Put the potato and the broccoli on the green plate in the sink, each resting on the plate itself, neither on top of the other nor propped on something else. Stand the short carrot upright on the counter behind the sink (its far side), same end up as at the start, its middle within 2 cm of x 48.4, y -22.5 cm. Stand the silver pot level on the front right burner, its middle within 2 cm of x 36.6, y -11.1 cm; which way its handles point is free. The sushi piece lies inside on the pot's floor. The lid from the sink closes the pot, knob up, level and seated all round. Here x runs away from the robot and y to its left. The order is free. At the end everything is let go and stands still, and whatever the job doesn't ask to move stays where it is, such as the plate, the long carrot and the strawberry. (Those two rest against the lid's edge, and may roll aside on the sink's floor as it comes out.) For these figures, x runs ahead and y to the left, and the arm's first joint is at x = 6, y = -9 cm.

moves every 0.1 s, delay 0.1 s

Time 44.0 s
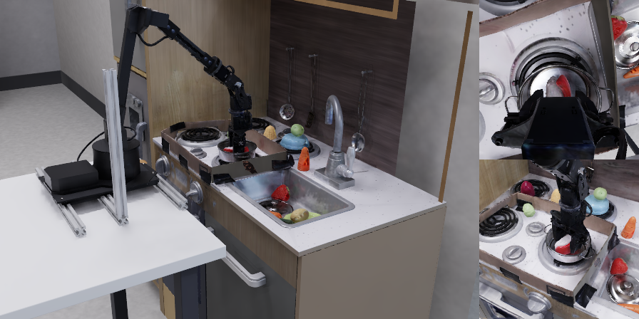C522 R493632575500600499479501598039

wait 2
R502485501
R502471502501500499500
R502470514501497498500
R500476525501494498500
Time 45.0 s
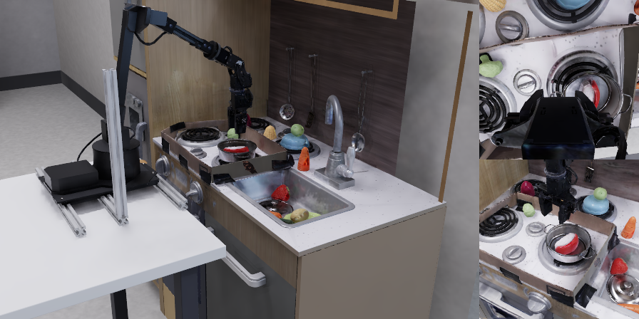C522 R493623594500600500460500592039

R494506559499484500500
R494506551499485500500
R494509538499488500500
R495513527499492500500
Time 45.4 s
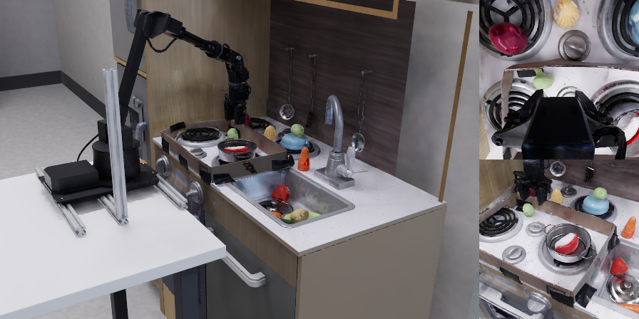C522 R491626615500600500444500583039

R498514515499496499500
R501512509
R502505505
R501501503
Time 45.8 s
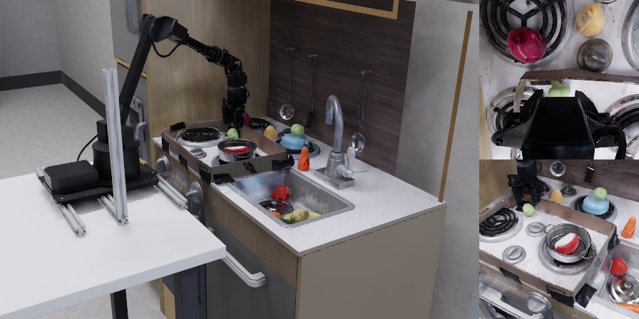C522 R491630617499600499442501581039

R502499502
R501499502
R501499502
R501499502
hold
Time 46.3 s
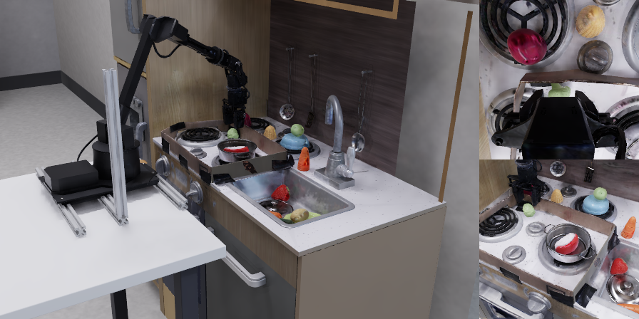C522 R491630618500600499441501581039

hold
hold
hold
R499507499500500500510
R498515498500500500510
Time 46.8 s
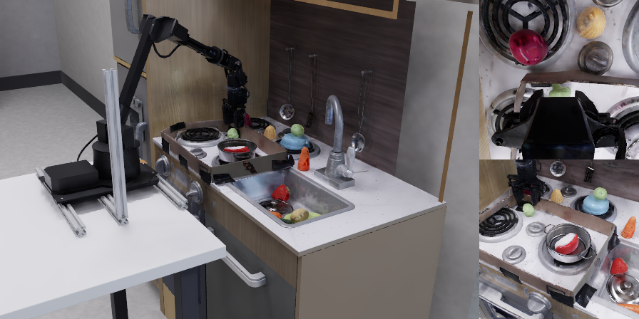C522 R492631618502600500441501581045

R497518497499500501506
R497517496
R498513497
R497510497
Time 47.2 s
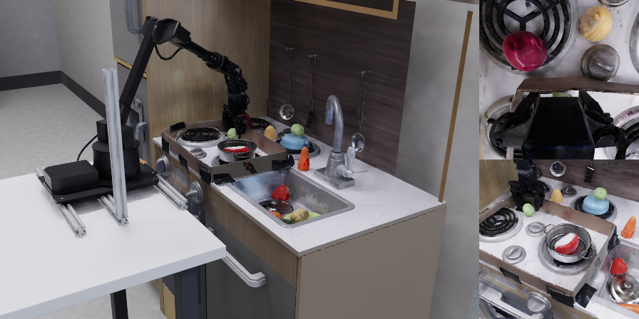C522 R492636618502600500441501581048

R498506497
R498503498
R499502497
R498503497
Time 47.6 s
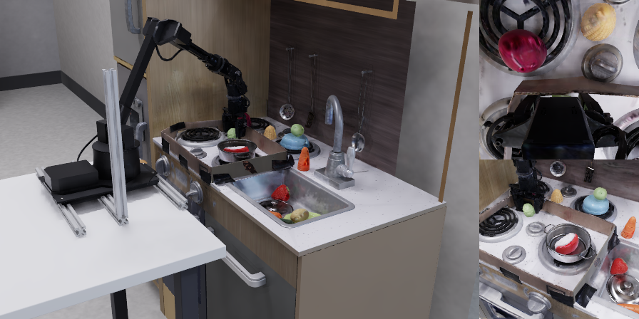C522 R492636618501600500441501581048

R498502498
R499502498
R499501498
hold
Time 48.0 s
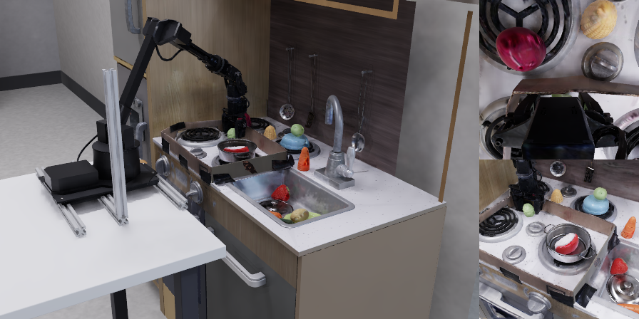C522 R491637618501600499441501581048

hold
hold
hold
R501500500500500500460
R501500500500500500460
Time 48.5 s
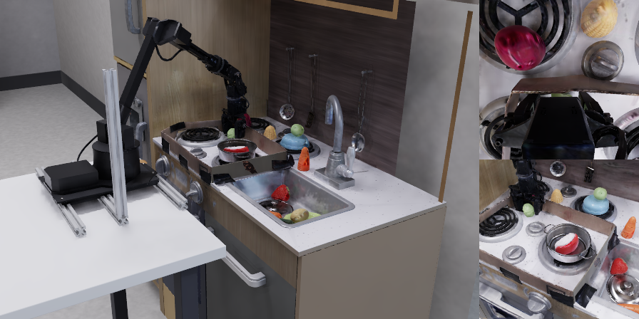C522 R491637618501600499441501581035

R501499500500500500465
R500499500500500500468
R500500500500500500468
R500500500500500500468
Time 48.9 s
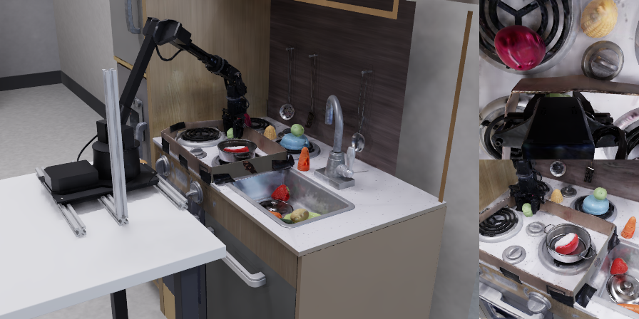C522 R491637617500600499441501581032

R501485501
R501470503501500499490
R504459501
R507450500503502498490
R508461492502500499490
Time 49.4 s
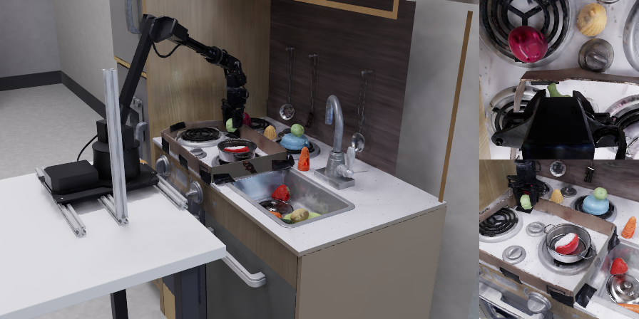C522 R490624617500600498441501580032

R506473487500496500490
R512485474501487500490
R518492464503479499490
R525496449502476499490
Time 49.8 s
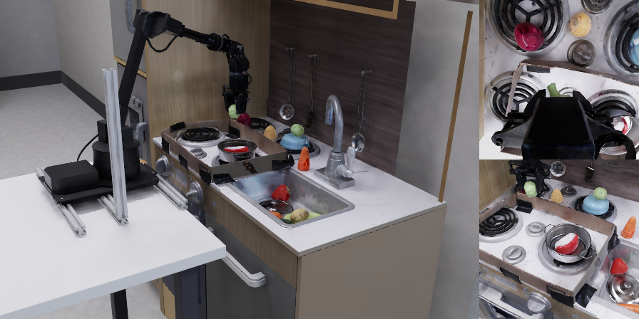C522 R495618606501600498421502562032

R528497441501475500490
R529497438501474500490
R528498439501475500490
R528499438500475500490
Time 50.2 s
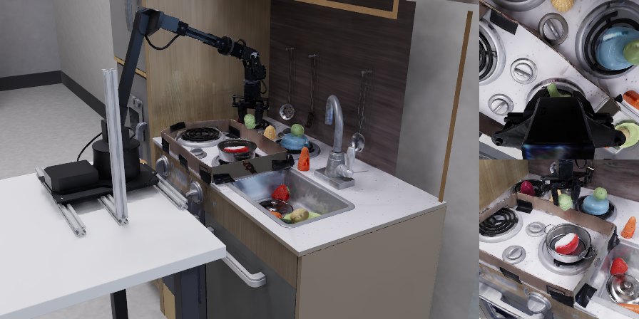C522 R505618586501600498404501527032

R529499437500474501490
R528500437500475501490
R527500437501475501490
R527499437501474500490
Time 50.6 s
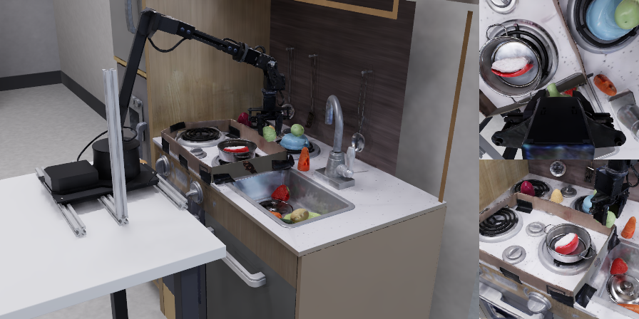C522 R515618562501600497401500483032

R527499438501475500490
R527499438501475500490
R526500439502475500490
R524501443502477500490
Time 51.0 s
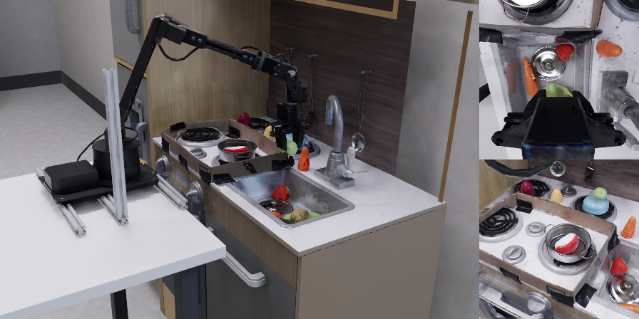C522 R526618536501600498420500440032

R522501448502479500490
R517505461501484500490
R512508472501488500490
R507525485501493500490
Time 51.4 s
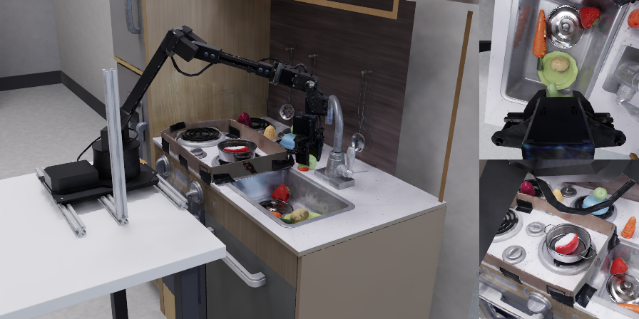C522 R532619522501600499436500423032

R503540493
R500548497
R496552499
R497545499
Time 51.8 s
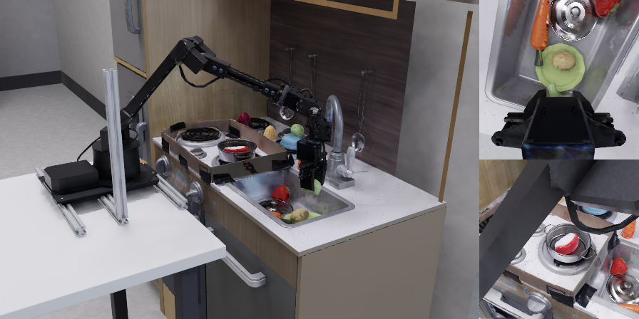C522 R534637520502600499437500422032

R497537499
R498528499
R498522499
R499517499500501500490
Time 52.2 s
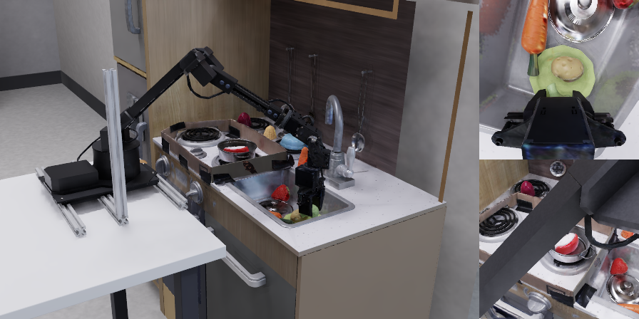C522 R533648520501600499437500422032

R499513500
R499507500
R499503499
hold
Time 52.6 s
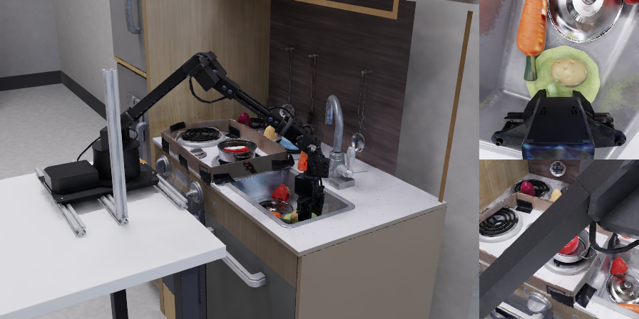C522 R533650520501600499437500422032

hold
R499501500500500500514
R500500500500500500510
R500501500500500500508
hold
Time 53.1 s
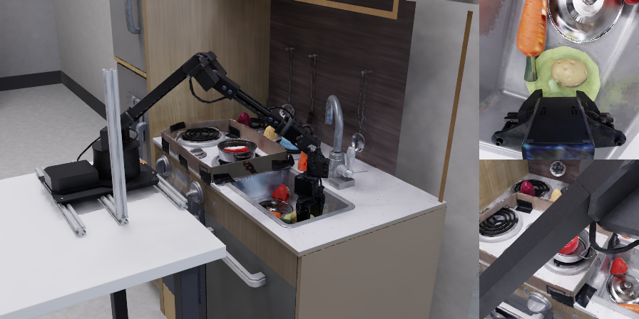C522 R533650520501600499437500422042

hold
hold
R500486500
R500472500
R498471507500501500500
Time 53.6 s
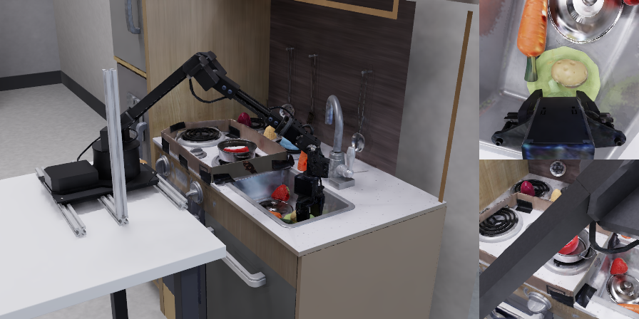C522 R532648520499600499437499422042

R497475512500502499500
R495487512500510500500
R495495511500517500500
R491500517500523499500
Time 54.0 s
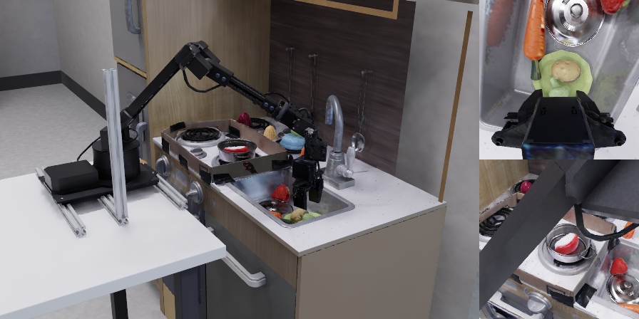C522 R531642522500600499427499432042

R487503522500529499500
R483504527501531500500
R483505529501533499500
R483504528500532500500
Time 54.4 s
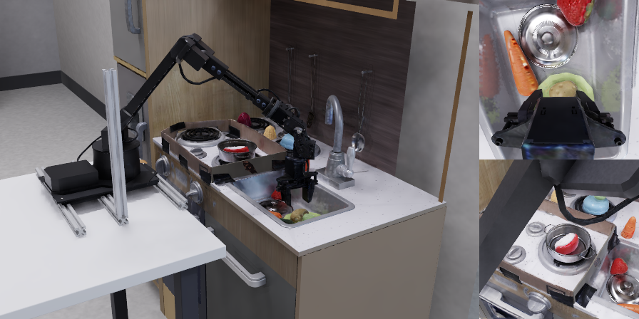C522 R524645532500600499402500480042

R483504527500531500500
R486503524500526499500
R487503522501522500500
R490502518501518499500
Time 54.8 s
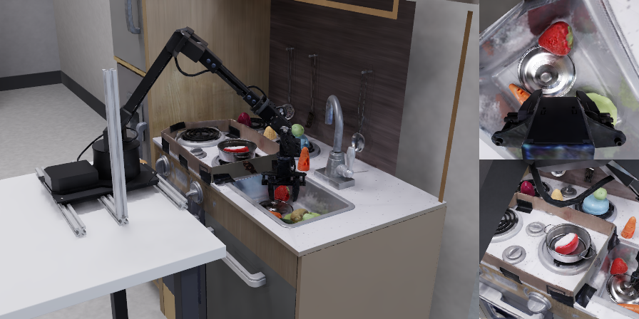C522 R518647541500600499402500518042

R492501515500515499500
R494500511500510500500
R497500509500506500500
R499499504501504499500
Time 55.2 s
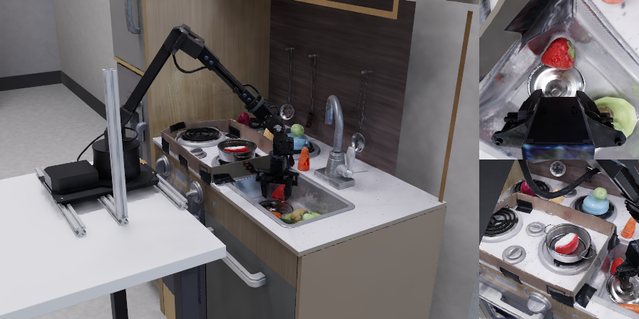C522 R516648544500600499405500532042

R500498503
R500498502
R501498502
R500498501
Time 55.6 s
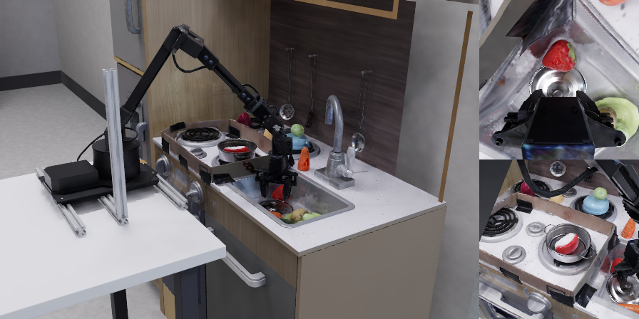C522 R516648544501600499405501533042

R501497502
R500499501
hold
hold
R499510500500500501490
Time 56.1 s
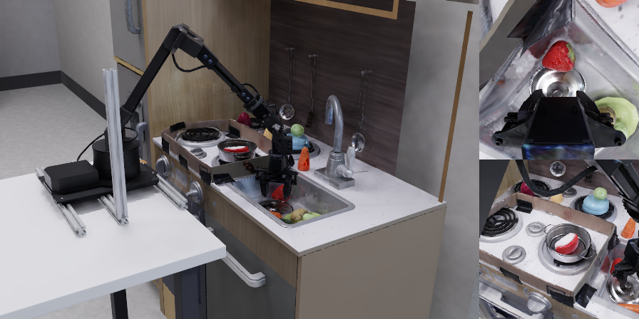C522 R516648545502600499406502533040

R498520499499500502490
R497520499500500502494
R497516499
R499508500
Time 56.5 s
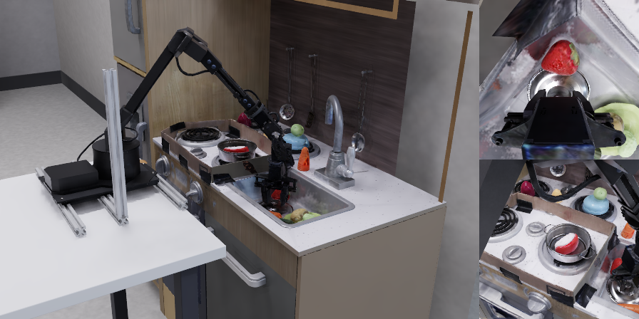C522 R516653545501600499406501533032

R499505500
R499503499
R499502499
R500502499
R499502500
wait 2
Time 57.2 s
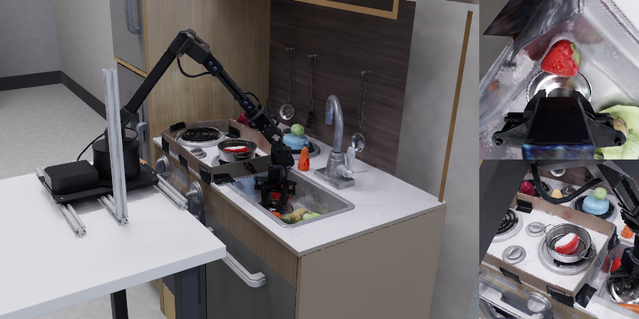C522 R515654545500600499406500533032

hold
R500501500500500500468
R500501500499500500468
R500500500500500500481
R500500500500499500484
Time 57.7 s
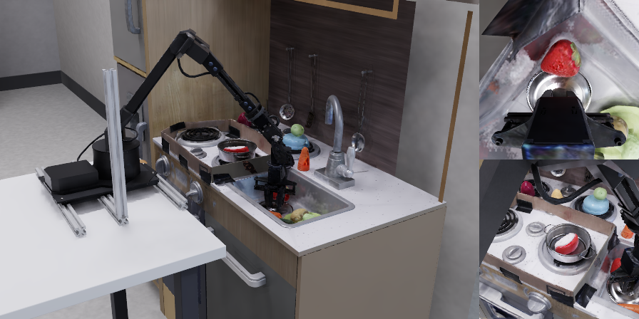C522 R515654545500600499406500533016

R500500499500500500484
R500500499500500500484
R500494500
R500488501
R500484498
R501481496500501500490
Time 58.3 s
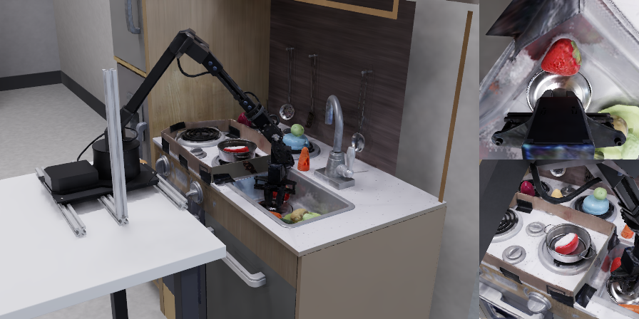C522 R515651545500600500406500533016

R500480496
R499479496499500500490
R503470498499499499490
R505464498499500498490
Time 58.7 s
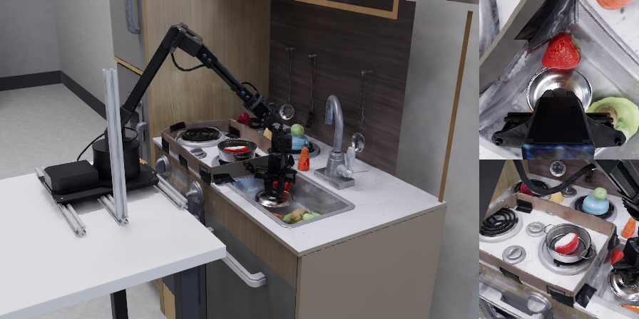C522 R514644545498600500405498532016

R503453501499500498490
R502444504499499497490
R497454509499506497490
R491468512499515498490
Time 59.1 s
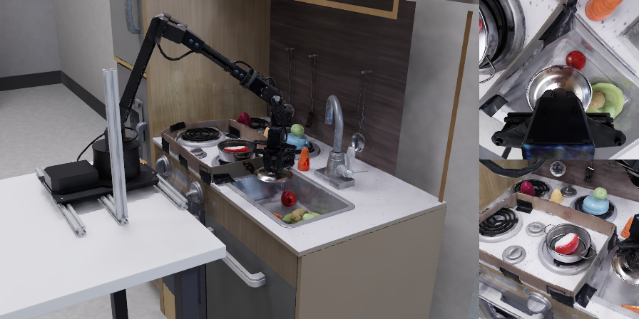C522 R514626546500600499409500541016

R484479520499523500490
R480483525499529500490
R478485528499530500490
R476484530500531500490
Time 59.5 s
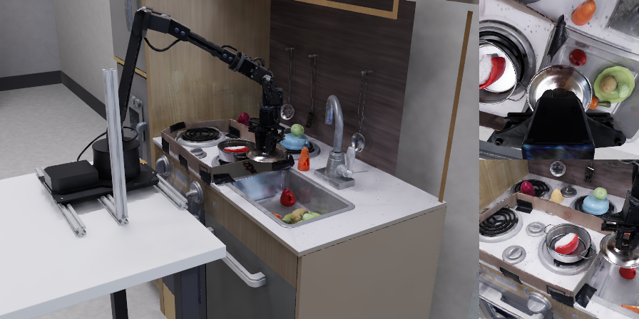C522 R507620556500600500437500577016

R476484531499530499490
R476484530499530499490
R478485528499527499490
R479487525499524500490
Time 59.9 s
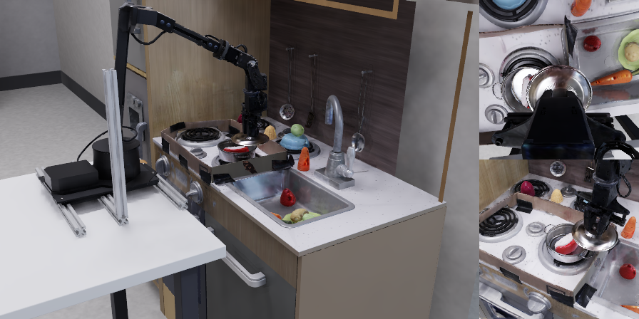C522 R499616567500600500473500596016

R484489519499520500490
R486492515499516500490
R491501510499511500490
R494508508500505500490
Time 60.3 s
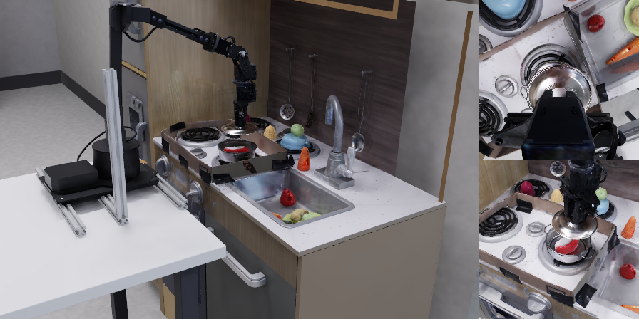C522 R495613574499600500498500600016

R496512503
R498513501
R499513500
R499510500
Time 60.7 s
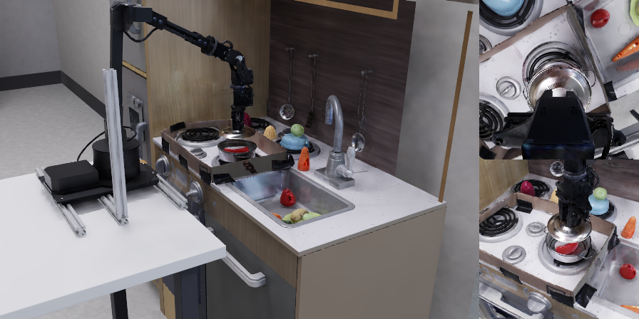C522 R494618575500600500500500600016

R499508500
R499507500
R499505499
hold
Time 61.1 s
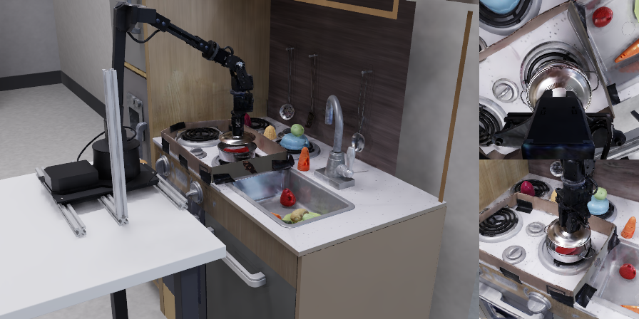C522 R494621575500600500500500600016

hold
hold
R500504499
R500509500
R499509500
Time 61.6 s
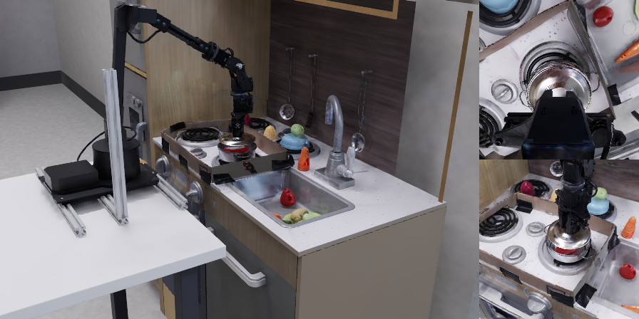C522 R494623574500600500500500600016

R499508500
R500506500
R499505500
R499503499
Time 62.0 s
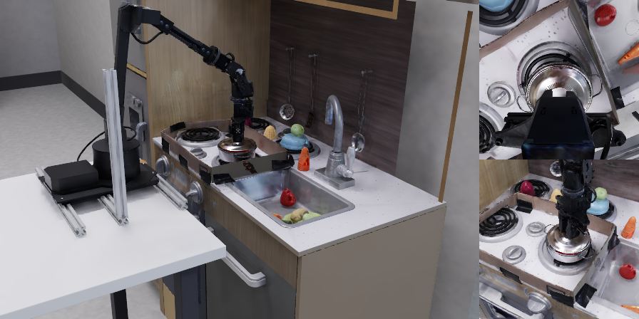C522 R494625574500600500500500600016

hold
hold
hold
R499500500499500500518
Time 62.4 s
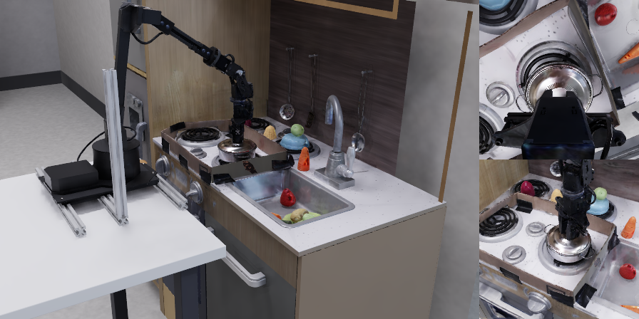C522 R494625574500600500500500600016

R499500500499500500518
R500500500500500500515
hold
hold
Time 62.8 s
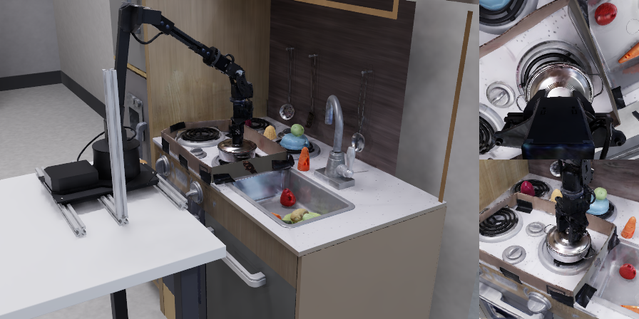C522 R494625575500600499500501600033

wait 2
R501486501500500499500
R501472502
R493467505
R488465510
